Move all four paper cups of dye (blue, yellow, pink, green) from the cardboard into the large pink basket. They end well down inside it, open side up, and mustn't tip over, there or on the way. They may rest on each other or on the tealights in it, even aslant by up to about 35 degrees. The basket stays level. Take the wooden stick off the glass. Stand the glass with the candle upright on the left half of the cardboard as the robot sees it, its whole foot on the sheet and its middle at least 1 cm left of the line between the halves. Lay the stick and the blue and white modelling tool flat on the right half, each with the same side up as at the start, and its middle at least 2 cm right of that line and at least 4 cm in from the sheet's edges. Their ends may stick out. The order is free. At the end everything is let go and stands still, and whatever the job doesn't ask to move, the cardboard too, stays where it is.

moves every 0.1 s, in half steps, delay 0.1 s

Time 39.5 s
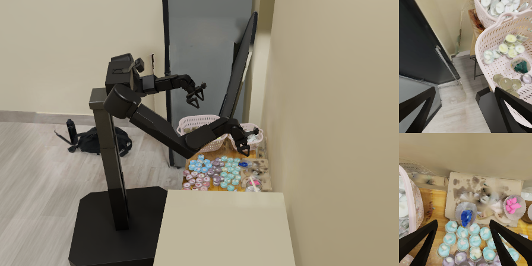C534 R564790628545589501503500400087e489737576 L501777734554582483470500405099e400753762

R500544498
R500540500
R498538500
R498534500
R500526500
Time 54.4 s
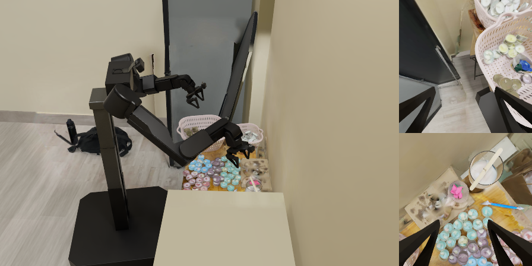C534 R554781591532593482429511430080e485737561 L501777734554582483470500405099e400753762

R541490443506540501500e512502532
R530492458506528501500e506506525
R515516478510524503500
R513520482508524501500
R510522487508524503500
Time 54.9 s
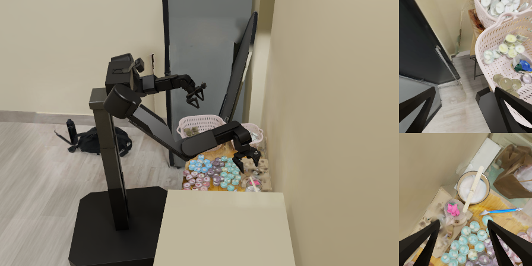C534 R561782581526594477413512451080e487738568 L501777734554582483470500405099e400753762

R508516489506520503500
R505510491504514503500
R507502493504512499500
R509500495504512499500e500510526
R506504501506514499500
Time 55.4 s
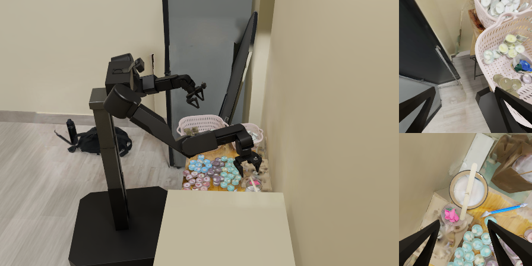C534 R561787578522594474408511463080e487741574 L501777734554582483470500405099e400753762

R499518510510516501500
R501512504506512501500
R502504502506508501500
R504494501506504501500
R508488501
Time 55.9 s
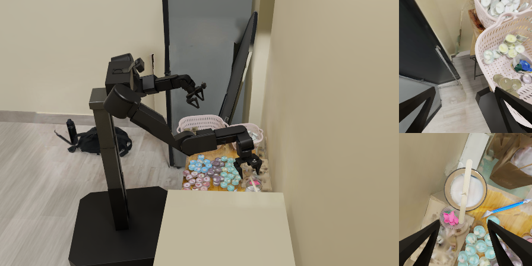C534 R561791579519595474405510470080e486743579 L501777734554582483470500405099e400753762

R510486499
R508488499
R506492499
R502496498
hold
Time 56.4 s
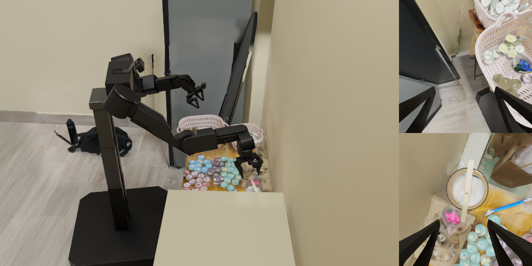C534 R561789579519595475405511471080e487742580 L501777734554582483470500405099e400753762

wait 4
R505506497500500500494
R507512495500500500494
R502518498500502500488
R499520508502500500488
R496522516504498503488
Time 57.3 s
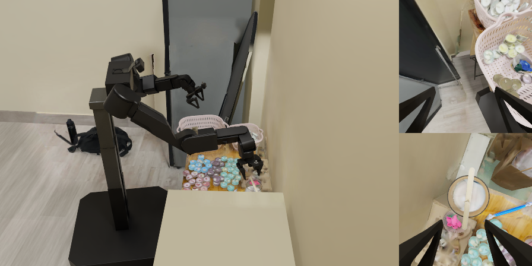C534 R563790577520595474405512472066e487742580 L501777734554582483470500405099e400753762

R494522511502498502488
R493524509500500502488e493516519
R492524511500500502488e493518523
R491526517503498505488
R490522511501498504488
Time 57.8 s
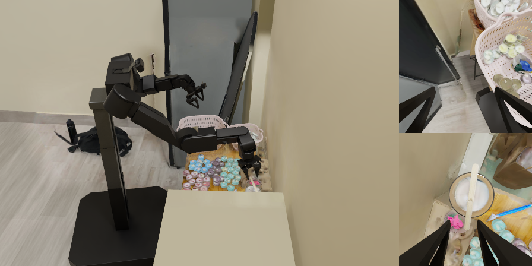C534 R564792578521595475405513472042e487743582 L501777734554582483470500405099e400753762

R492514501500500502493
R492512501
R492512503
R494510501
R494508501
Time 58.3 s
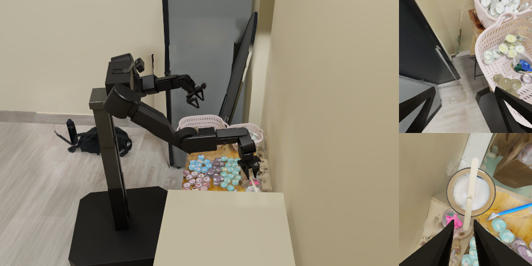C534 R563794578520595476405512472032e487744583 L501777734554582483470500405099e400753762

R497504504
R499502504
R501498504
R502496502
hold
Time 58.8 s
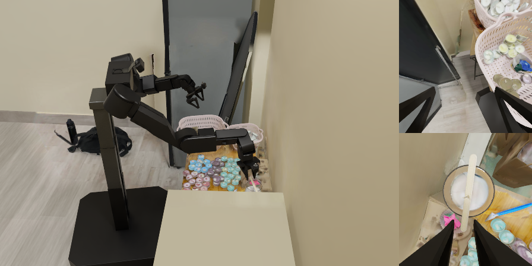C534 R563795579519595476405512471032e486745583 L501777734554582483470500405099e400753762

hold
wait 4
R500500500498500500494
R500500500500500500494
R500500502500500502488
R500500502500500500488
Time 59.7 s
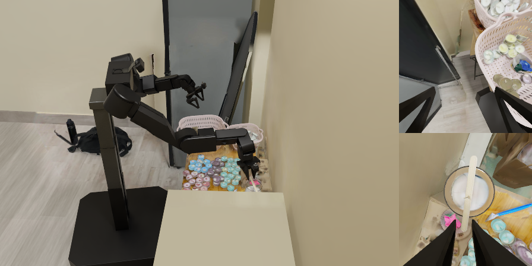C534 R563794578520595476405512471024e486745583 L501777734554582483470500405099e400753762

R500500502500500500488
R500500500500500500491
R502500502500500500493
R500500500500500500495
R500500502500500502495
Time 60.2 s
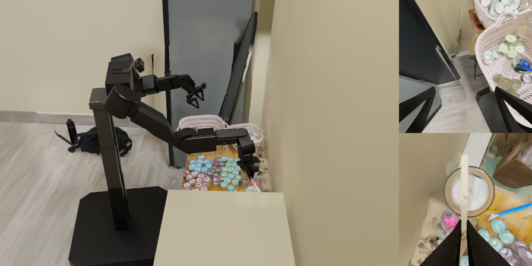C534 R563794578520595476405512471008e486745583 L501777734554582483470500405099e400753762

R500500500500500500495
R502500500500500500504
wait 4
R498486500500498502500
R498468500500494502500
R503460496494480499500
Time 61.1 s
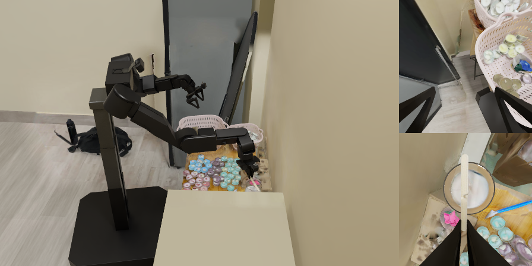C534 R562794581517596478405510470008e486744583 L501777734554582483470500405099e400753762

R510456485491470495500
R507474483489464494500
R499494494490462497500e477522462
R495504505492460499500e476528472
R496508514496460499500
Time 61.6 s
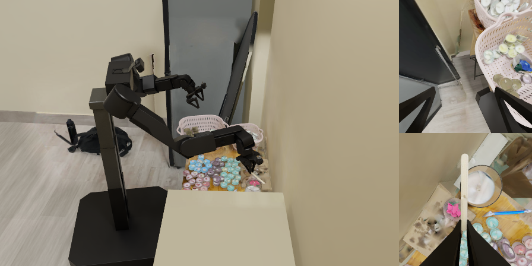C534 R562789584523596481417509444008e485744576 L501777734554582483470500405099e400753762

R497506508492462497500
R497506508492462497500
R494512515496460499500
R493514519496460501500
R494514515494462499500
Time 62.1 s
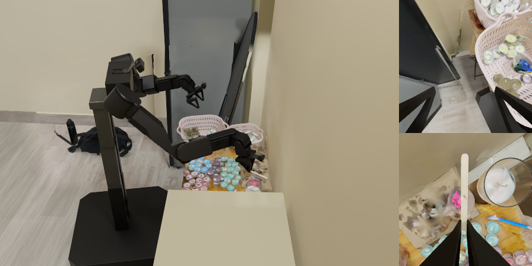C534 R562793591528595488442506419008e481748572 L501777734554582483470500405099e400753762

R494514515494462499500
R492516515496462501500e492496469
R492516515494462501500e494492469
R495512507490460499500
R494512515494460499500
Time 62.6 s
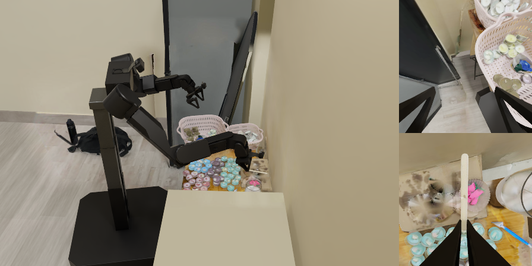C534 R561797599529596495474503404008e480749568 L501777734554582483470500405099e400753762

R492520515496462499500
R490526511496464501500
R492534499496478501500
R494538487496492501500
R490542482
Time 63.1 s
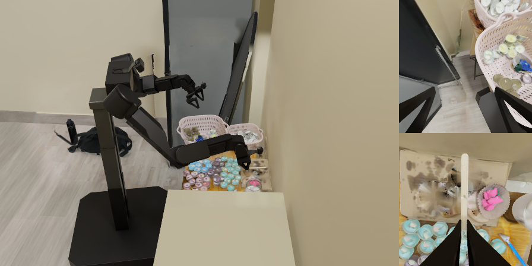C534 R561801605531595502502501400008e479749567 L501777734554582483470500405099e400753762

R489538490497498504500
R490530497
R490524501
R489524504
R489528504
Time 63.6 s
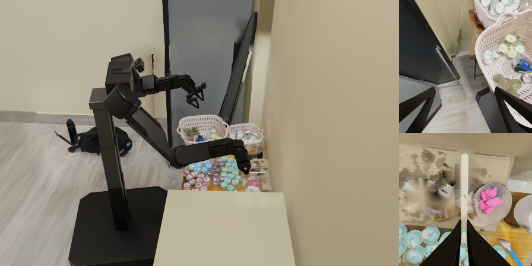C534 R561806603530595501503500400008e479749567 L501777734554582483470500405099e400753762

R490528503
R490526503
R490520501
R492514503
R492510503
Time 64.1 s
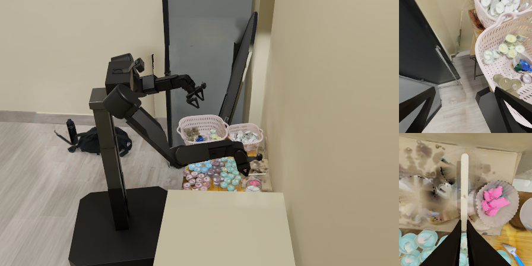C534 R561810603530595501503500400008e479750568 L501777734554582483470500405099e400753762

R492510503
R491508505
R492508503
R493506503
R497502504
hold
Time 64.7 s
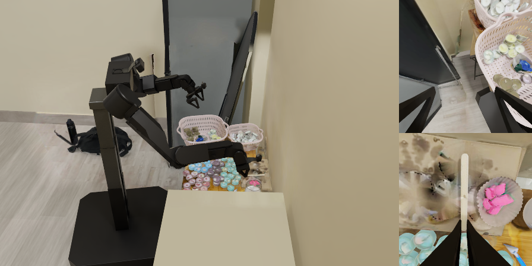C534 R560811603529596501503500400008e478750568 L501777734554582483470500405099e400753762

hold
R500500502500500500520
R500500500500500500520
R500500502500500500514
hold
